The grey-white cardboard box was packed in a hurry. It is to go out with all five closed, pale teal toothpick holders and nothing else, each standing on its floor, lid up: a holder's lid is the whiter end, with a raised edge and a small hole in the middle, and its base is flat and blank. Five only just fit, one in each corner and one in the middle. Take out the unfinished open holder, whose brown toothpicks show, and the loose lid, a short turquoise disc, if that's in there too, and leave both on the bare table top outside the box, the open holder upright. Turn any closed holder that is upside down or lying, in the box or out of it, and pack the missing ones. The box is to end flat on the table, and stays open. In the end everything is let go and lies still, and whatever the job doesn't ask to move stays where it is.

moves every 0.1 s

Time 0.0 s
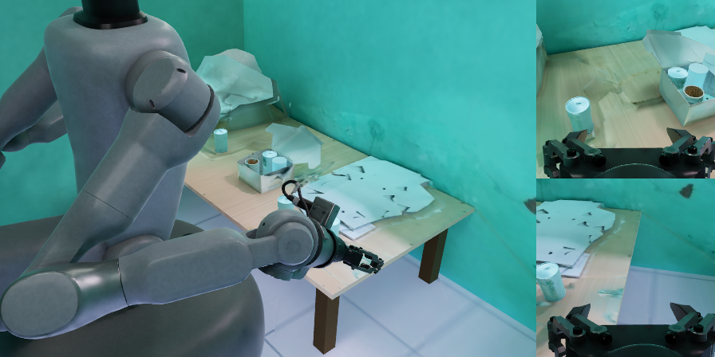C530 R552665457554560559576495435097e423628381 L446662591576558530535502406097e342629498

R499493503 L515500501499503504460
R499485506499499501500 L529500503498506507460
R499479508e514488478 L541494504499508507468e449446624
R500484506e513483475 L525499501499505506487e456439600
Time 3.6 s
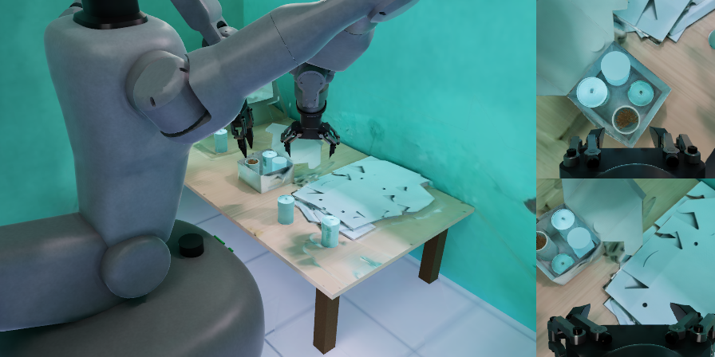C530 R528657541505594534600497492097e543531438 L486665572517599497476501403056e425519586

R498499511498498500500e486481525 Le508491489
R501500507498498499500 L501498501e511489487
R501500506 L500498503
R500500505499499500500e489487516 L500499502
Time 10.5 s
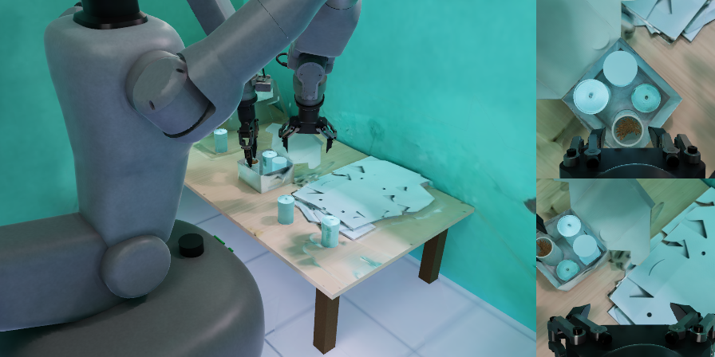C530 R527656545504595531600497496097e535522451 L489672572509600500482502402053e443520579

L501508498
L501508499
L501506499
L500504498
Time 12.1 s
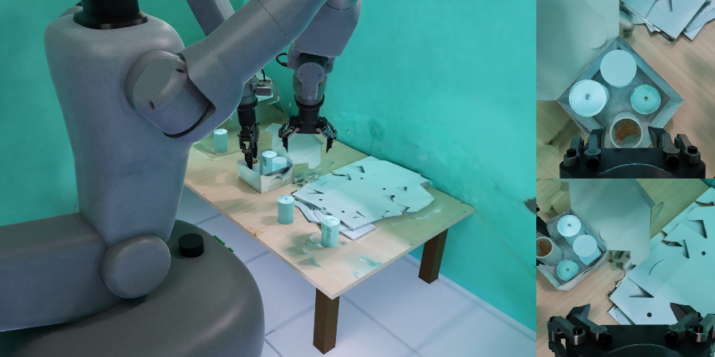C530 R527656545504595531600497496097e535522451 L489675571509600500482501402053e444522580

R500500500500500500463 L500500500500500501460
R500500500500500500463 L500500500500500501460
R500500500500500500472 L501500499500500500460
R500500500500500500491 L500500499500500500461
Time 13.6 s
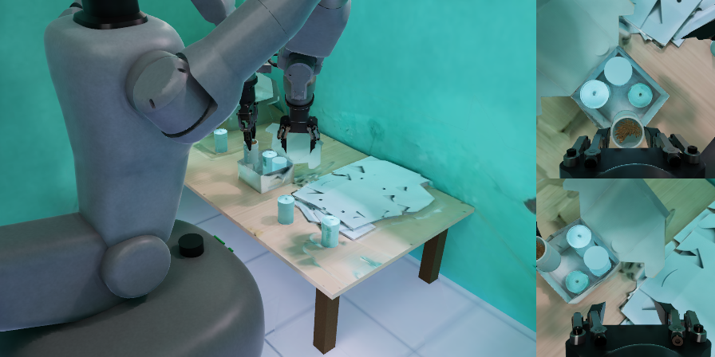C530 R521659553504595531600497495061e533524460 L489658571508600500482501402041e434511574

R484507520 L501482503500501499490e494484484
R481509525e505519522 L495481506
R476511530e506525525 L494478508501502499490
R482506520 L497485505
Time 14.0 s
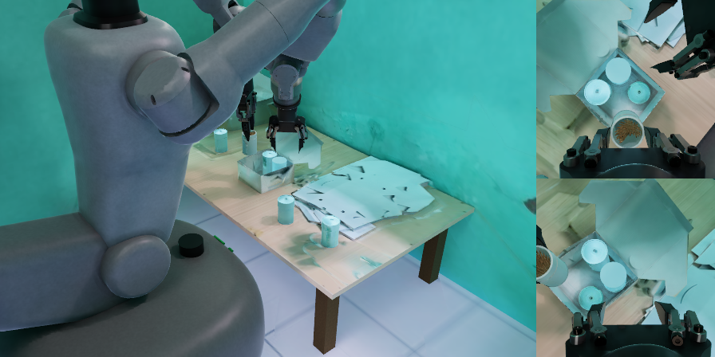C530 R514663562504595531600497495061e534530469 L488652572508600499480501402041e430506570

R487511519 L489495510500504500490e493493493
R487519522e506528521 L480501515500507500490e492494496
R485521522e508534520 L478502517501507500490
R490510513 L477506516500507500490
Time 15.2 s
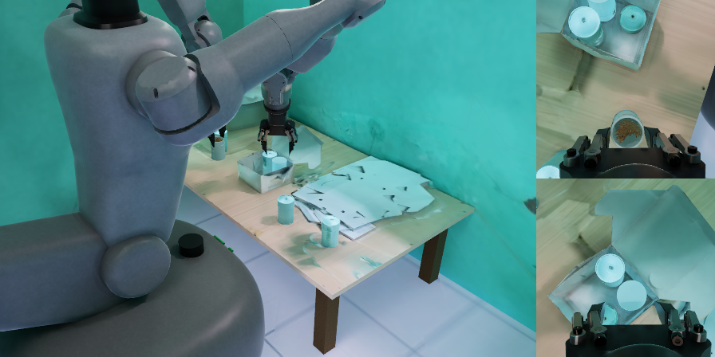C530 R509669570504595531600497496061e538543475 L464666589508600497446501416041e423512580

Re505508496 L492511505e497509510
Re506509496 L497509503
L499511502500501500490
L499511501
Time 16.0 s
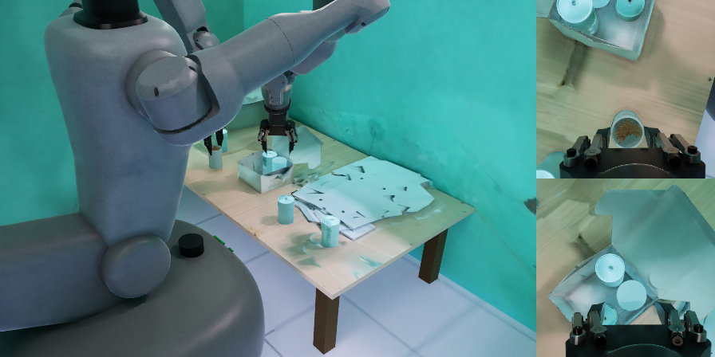C530 R509669570504595531600497496061e540545474 L462673590508600496444501417041e424517585

L501506501
L501506501
L501504501
Re503504498
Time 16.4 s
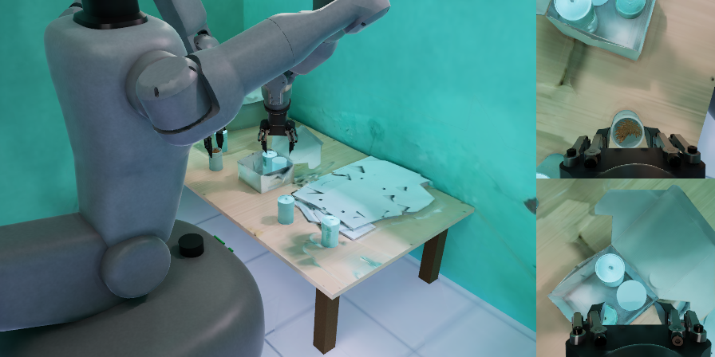C530 R509669570504595531600497496061e540545474 L462675590507600496444501417041e425518586

Re503504498
hold
hold
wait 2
R502504501500500499491 L500500500500501500521
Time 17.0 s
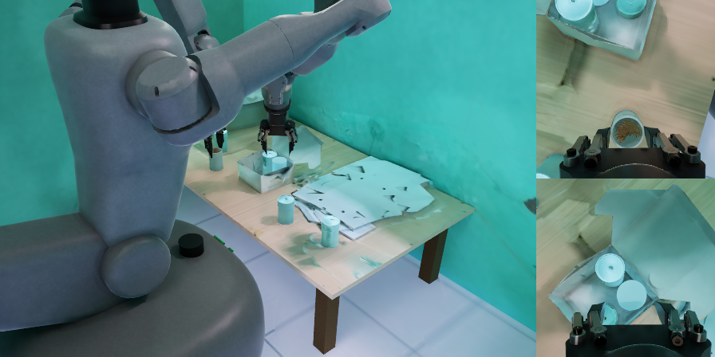C530 R509669570504595531600497496060e540546473 L462675590508600496444501417041e425518586

R503508501500500499491 L500500500500501500521
R501512503500500500494 L499489500500500500518
R500514504 L499479500500500500506
R500510503 L501480502
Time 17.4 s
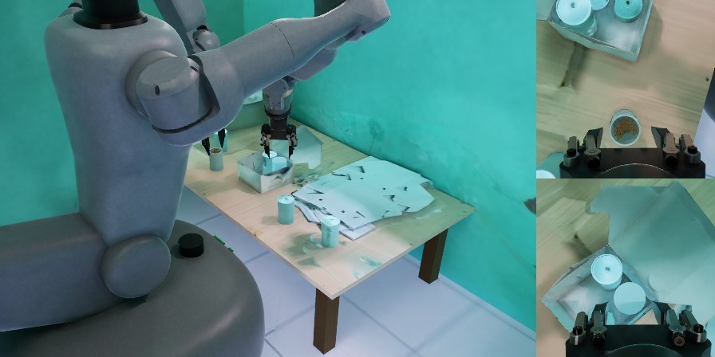C530 R510673571505595531600496496053e540548475 L462672590508600495444500417060e423516584

R500508502 L501484502
R500508503 L499484501
R499509502e502511502 L501483502
R499507502e503511501 L500486501
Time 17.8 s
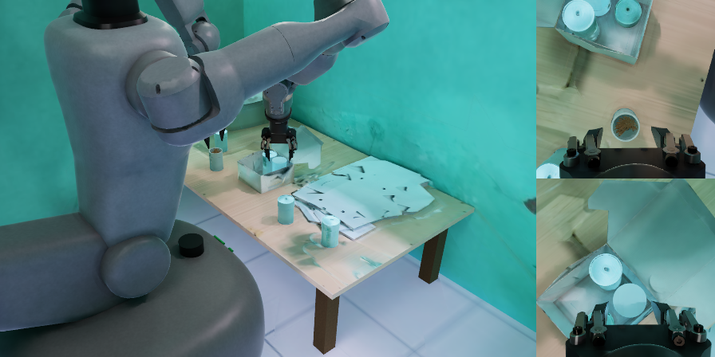C530 R510676572505595531600496496053e541552476 L462666590508600496443501418060e421512581

R499504502 L500490501e490495497
R501503502 L500494501e492498500
R500505502 L501496500
R499506502 L502496500
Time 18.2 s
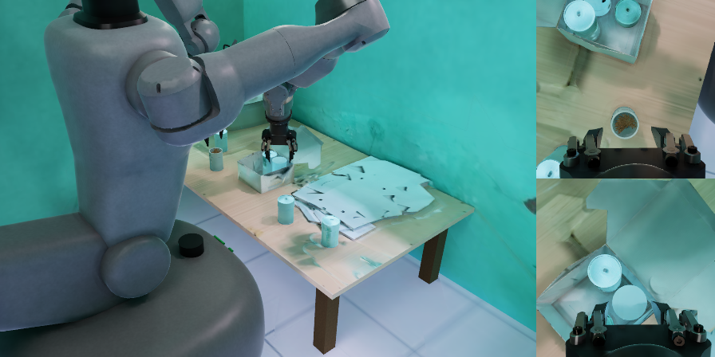C530 R510677573505595531600496496053e541554476 L462665590507600496444501417060e419511581

R499507502 L502497501
R500507502 L502497501
R499505501 L501497501
R499502501 L501497501
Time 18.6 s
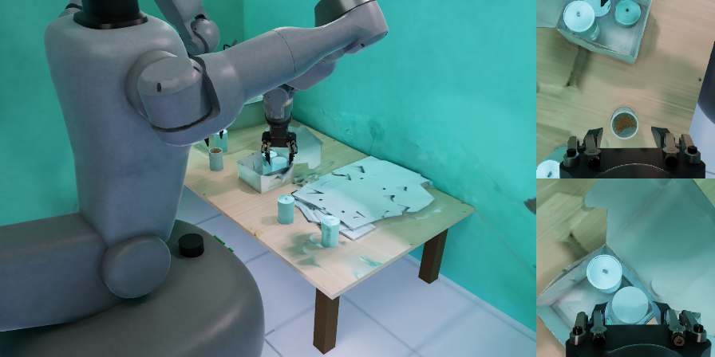C530 R510680573505595531600497496053e541555477 L462665590507600496444501417060e419511581

Re502505499 L501497501
Re502505499 L501497501
L501497501
L501498501
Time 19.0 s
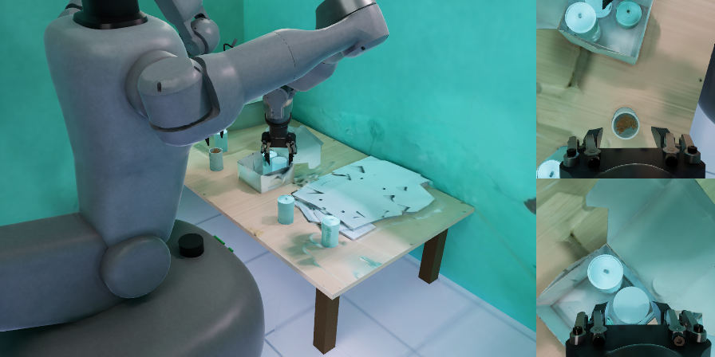C530 R510680573505595531600497496053e541556477 L462664590508600496444501417060e418511581

hold
hold
hold
R500500500500500500460
R500500500500500500460
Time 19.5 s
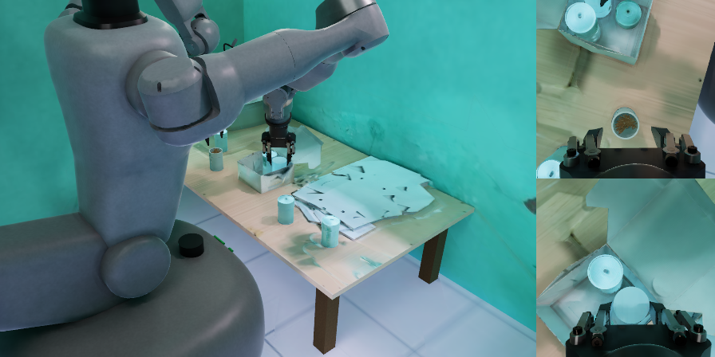C530 R510680573505595531600497496042e541556477 L462664590508600496444501417060e418511581

R500500500500500500460
R500500500500500500461
R500500500500500500461
R500500500500500500461
R500485500
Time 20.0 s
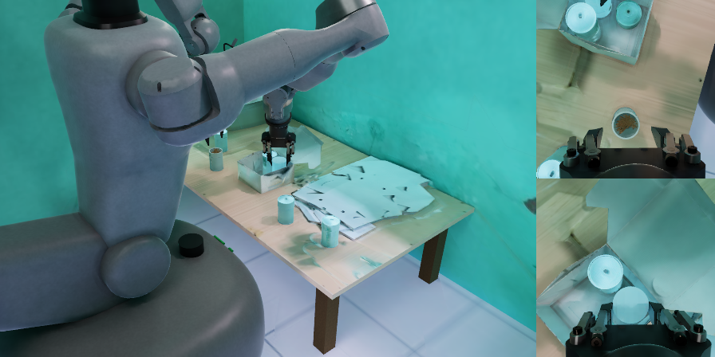C530 R510679573504595531600497496040e541555477 L462664590508600496444501417060e418511581

R500470500
R500468502
R498470500
R498467498
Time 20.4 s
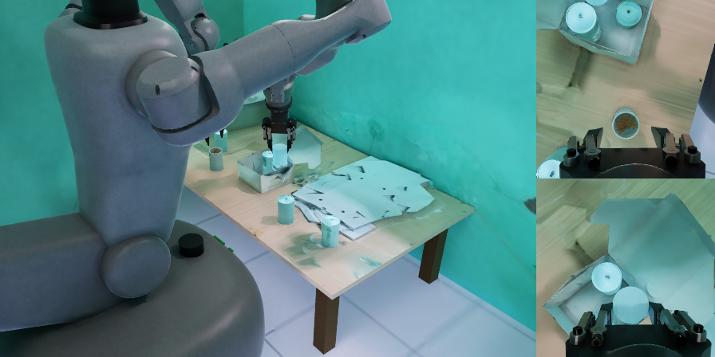C530 R510667573505595531600497496040e541548474 L462664590508600496444501417060e418511581

R499469501
R500471500503498500490
R500470496505497501490e499477479
R505472493510496503490e506481466
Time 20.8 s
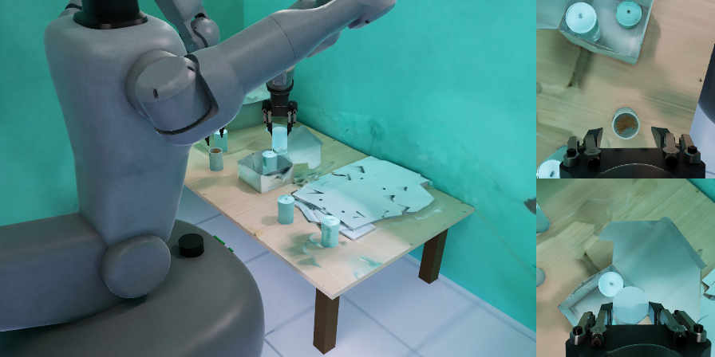C530 R510656573503594535600498498040e541541469 L462664590508600496444501417060e418511581

R509480491513494503490
R510489484514494505490
R509489486516494506490
R510491484515495507490e511506450 L511498496501508502500
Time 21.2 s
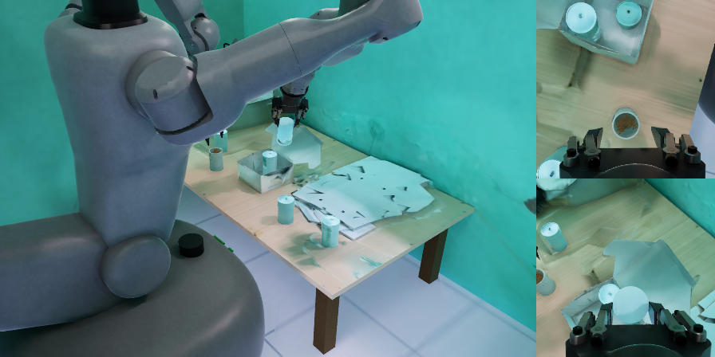C530 R513647571492582557600503509040e548543447 L463664590507600496442501418060e420511580

R510491484515495507490e508507452 L522497493503516503500
R512490485515495507490 L528498490503520503500
R511491485515495508490 L525500488502520504500
R512491486515496508490 L526499489503520504500
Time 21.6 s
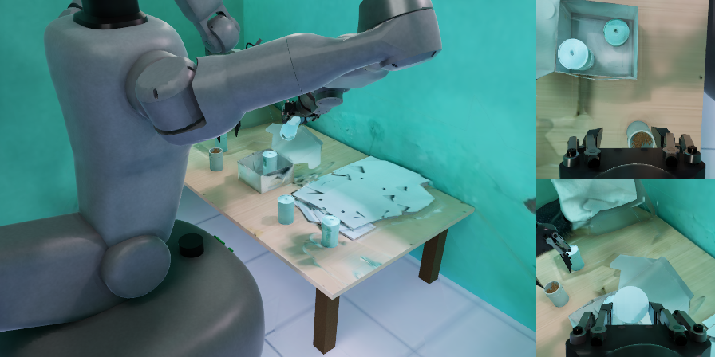C530 R516642567481568570598509518040e551548431 L472662588503600499425502434060e429510576

R512491487514496509490 L527499489503520503500e521506496
R513490487514496509490 L527499489503520503500e515508500
R516489488514497509490 L527500488503519502500
R515490488514498510490 L528500488504519502500
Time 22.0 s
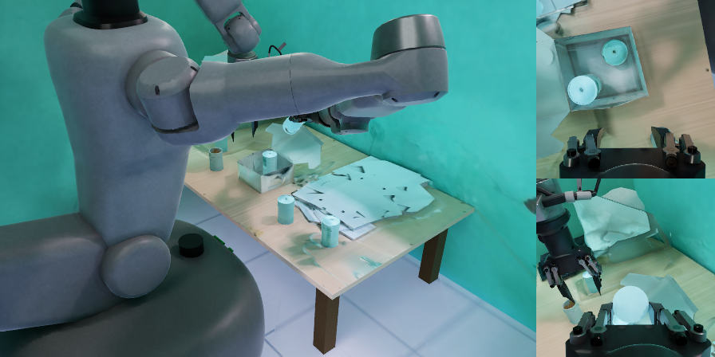C530 R519635562467549581594517528040e551556418 L484660584500600505409502458060e437511573

R515490489514498510490 L526500488503520502500e516508499
R514490488513498510490 L526499488503520502500e510511506
R515489489513498510490 L527500488503519501500
R515488490513498510490 L526502488504519501500
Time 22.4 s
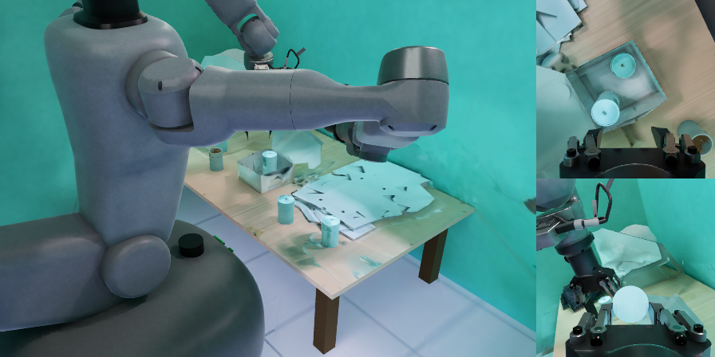C530 R524629557457524587589525538040e551566412 L497658580500599512401502489060e443514572

R515489490512498510490 L523504489504519501500e512512505
R514488490512498511490 L515512493503520501500e507518516
R514488491512499511490 L510520494502519500500
R510494495507500506490 L503516495501511501500
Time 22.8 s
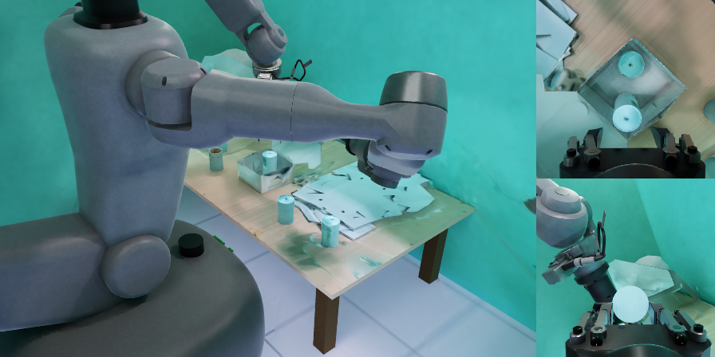C530 R528624552452504588584531544040e552573411 L504660579504598518401502513060e447517573

R508494495506500506490 L498509495500503501500e498513514
R507489494507499508490 L497505497e492513519
R507494494506499507490 L497506494
R505495498504500504490 L497505494
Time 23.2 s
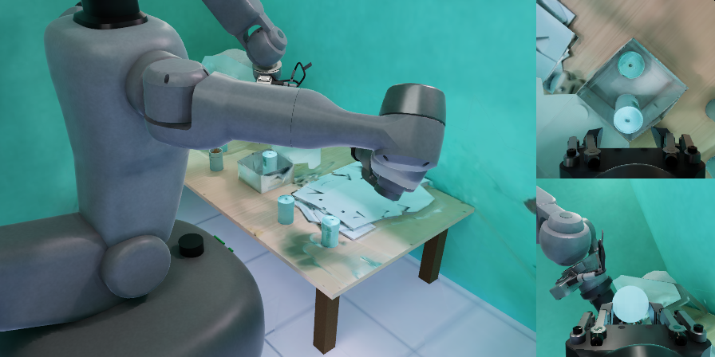C530 R532621550452492587580536548040e552578411 L504661579505598518401502516060e445521577

R503496499503500503490 L496505496
R502495498504499504490 L497505496e496510512
R503495497504499504490 L497505496e495511514
R503496498503500504490 L498503496
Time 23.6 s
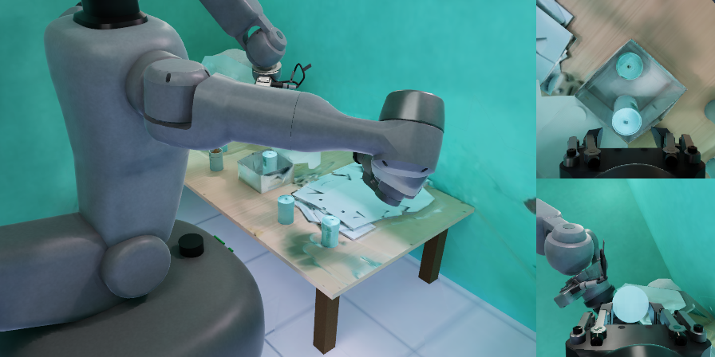C530 R533620548452486586578538550040e552581412 L504662578504598518401501516060e444523580

R504495498504500504490e502500506 L499502497
R503495497504499504490e502499508 L498503498
L498503498
L498503497e498506507
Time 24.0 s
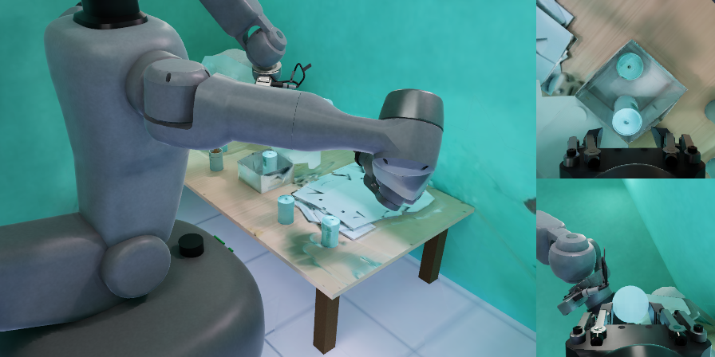C530 R535618547452480585576539552040e552581414 L504662579504598518401501516060e444523581

L498503497e498506507
L498503496
L499503497
L498503498
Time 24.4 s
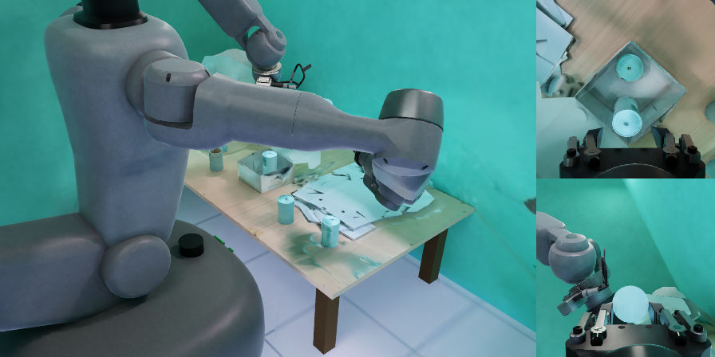C530 R534618547452480585576539552040e552581414 L504662578504598518401501516060e443524582

L499502499
hold
hold
L499506499499500501490
L498510499499500501490
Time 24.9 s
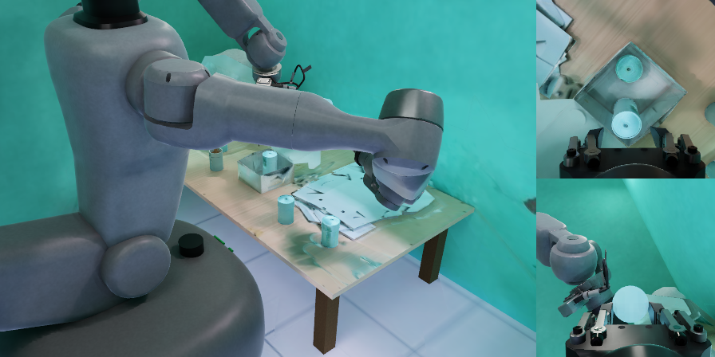C530 R534618547452480585576539552040e552581414 L504663578504598517401501516055e444525582

L499514501499500500493
L500515503
L499515504
L500513503e502514508
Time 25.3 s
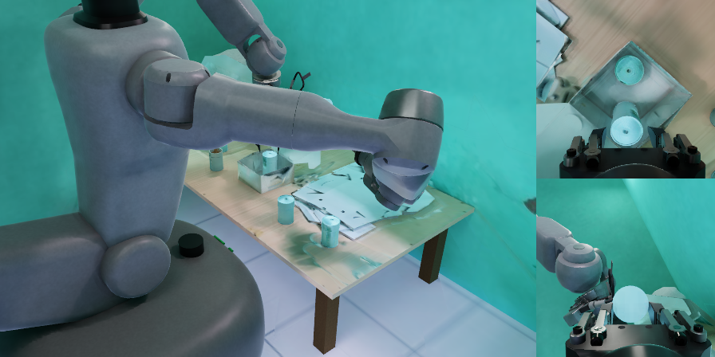C530 R534618547452480585576539552040e552581414 L504669579504599517401501516051e445528584

L500511502e501513509
L500506500
L501504500
L501505501
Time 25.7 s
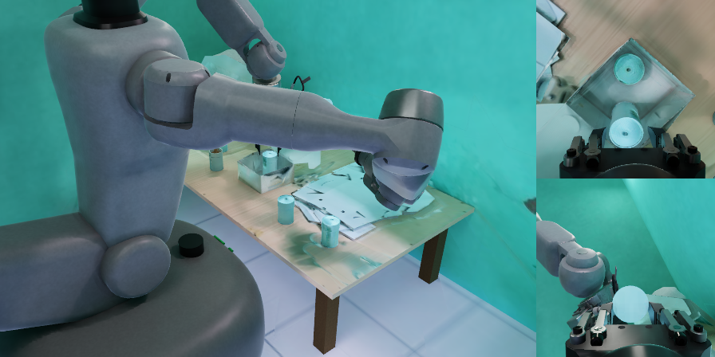C530 R534618547452480585576539552040e552581414 L504671579504599517401501516051e445531586

L500507501
L500507501
L500507501
L500505501
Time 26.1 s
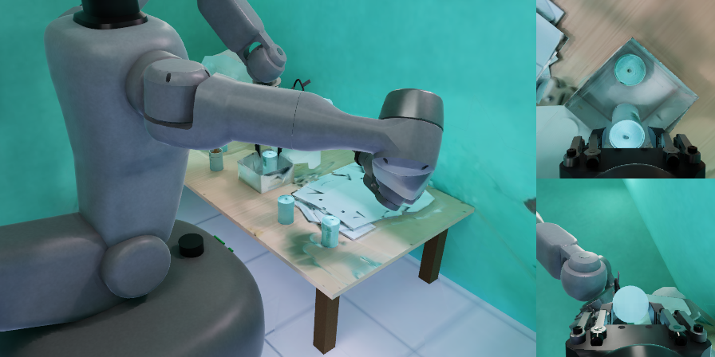C530 R534618547452480585576539552040e552581414 L504673579504599516401501516051e446533586

L500503501e499506504
L500502501e499505504
hold
hold
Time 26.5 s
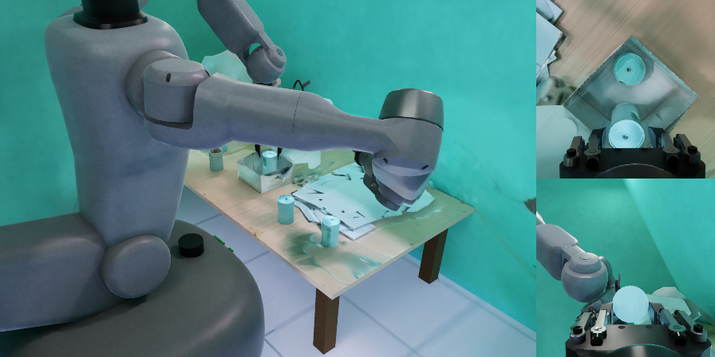C530 R534618547452480585576539552040e552581414 L504674579504599517401501516051e446534587

hold
L500501500500500500460
L500501500500500500460
L500500500500500500460
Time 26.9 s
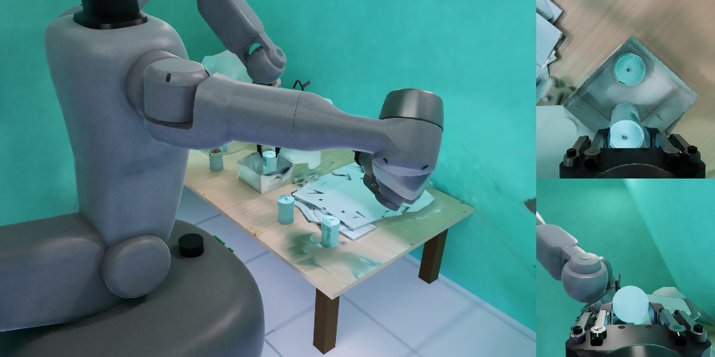C530 R534618547452480585576539552040e552581414 L504674579504599517401501516040e446534587

L500500500500500500462
L500500500500500500462
L500500500500500500462
L500498502
L501496504
L501498505
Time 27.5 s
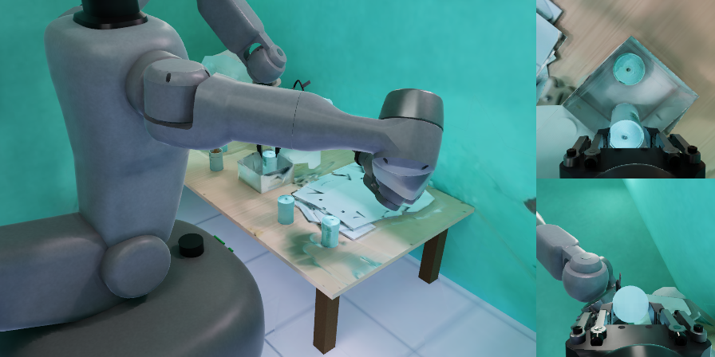C530 R534618547452480585576539552040e552581414 L504674580503599516401501516040e446534587

L502501506
L501501505
L500501502
hold
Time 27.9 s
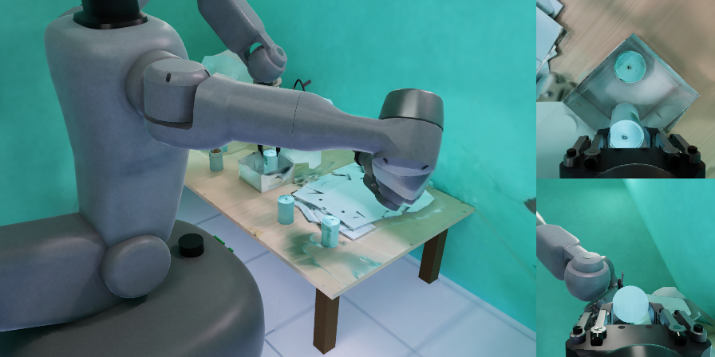C530 R534618547452480585576539552040e552581414 L504674581504599517401501516040e446534587

hold
hold
L499500501500501500514
L499500501500500500506
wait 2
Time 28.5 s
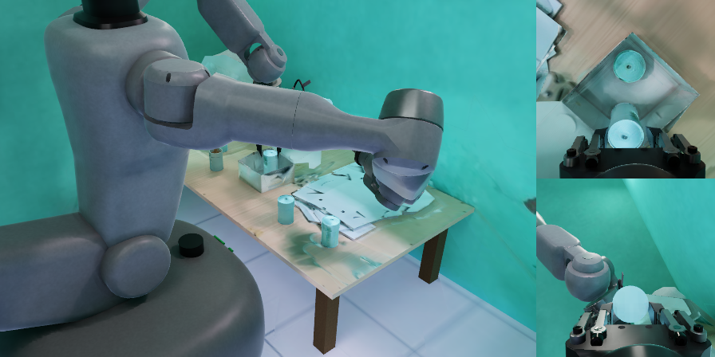C530 R534618547452480585576539552040e552581414 L504674581504599517401501516046e445533587

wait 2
L500486499
L500472499
L503467499497500500500
L502472496493500500500
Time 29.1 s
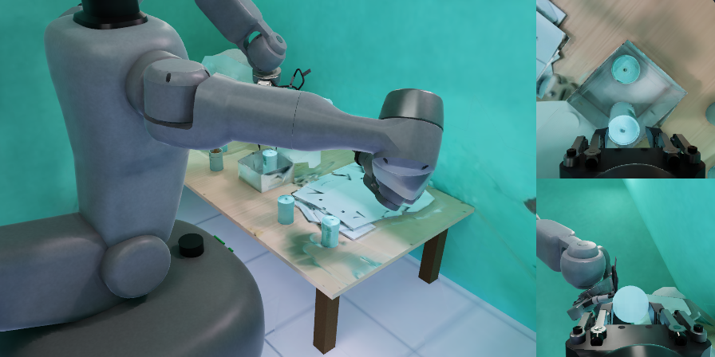C530 R534618547452480585576539552040e552581414 L503666580502599513401500516045e441530588

L501482495488498501500
L501488494484497501500
L501492495483497501500
L499496493482497502500
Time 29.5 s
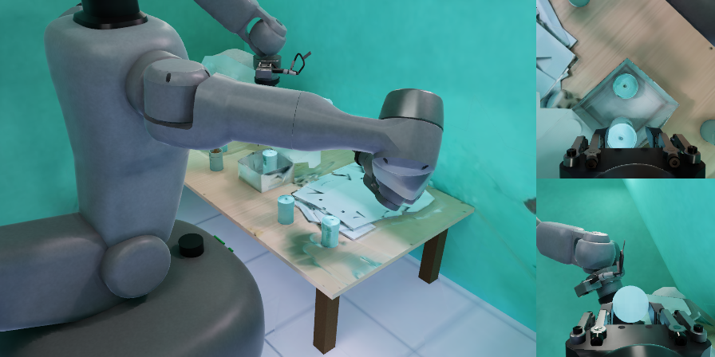C530 R534618547452480585576539552040e552581414 L502662577500600493401501513045e433531592

L498499491482497502500
L498499492482496502500
L499503494486497502500e493522513
L501506497492498500500e497518509
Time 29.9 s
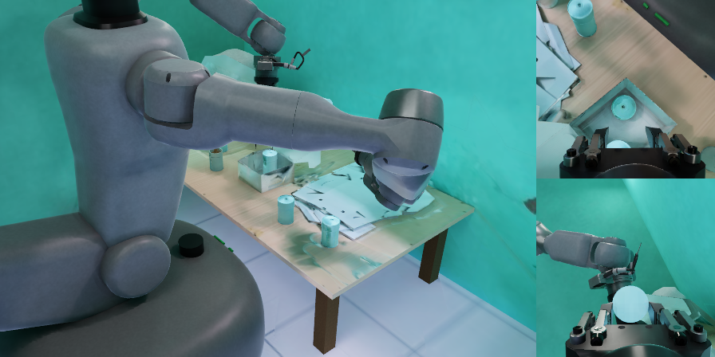C530 R534618547452480585576539552040e552581414 L500663574498595468400501508045e430540598

L501505495494499500500
L501504496495500500500
L501505497496500500500
L500505497496499501500
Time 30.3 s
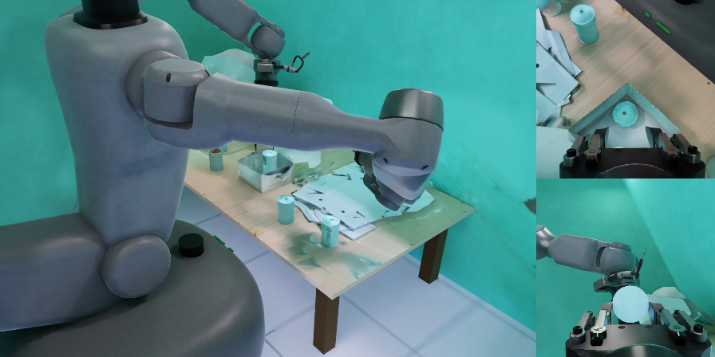C530 R534618547452480585576539552040e552581414 L500665572498592461400501508045e430543599

L500504496495499501500
L500502498497500500500
L500501500
hold
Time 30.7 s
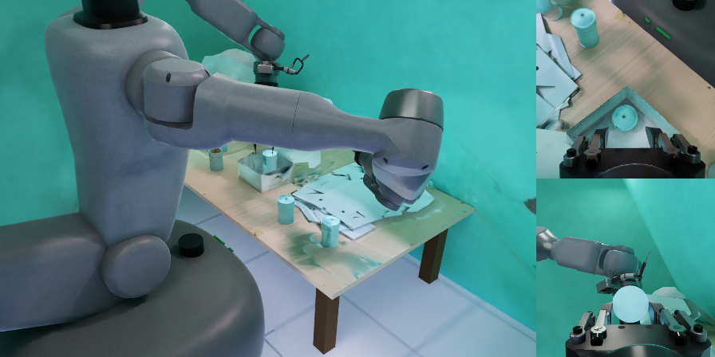C530 R534618547452480585576539552040e552581414 L500666572498591458400501507045e430545600

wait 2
L501505500500500500508
L501510500500499500508
L500516496500500500506
L500519493
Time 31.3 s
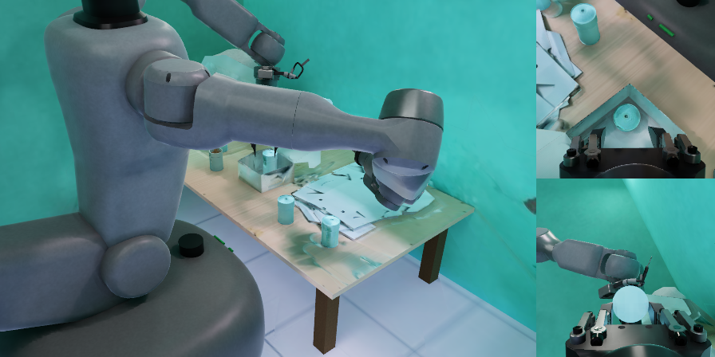C530 R534618547452480585576539552040e552581414 L501669571499591458400502507053e431547600

L499521491
L498522491
L498520491
L497518492
